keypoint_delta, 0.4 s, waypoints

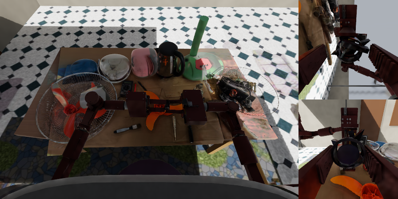R 84 574 318, -100 0 1, 1 0 100, 41. L 60 574 320, 100 0 -3, 0 -100 0, 62. Base. Head 0 58. Camera 754, 0 85 53, 100 0 0

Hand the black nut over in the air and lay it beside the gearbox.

R558492527515575497507569471 L410496503500504501500495501 B500500498 E500500
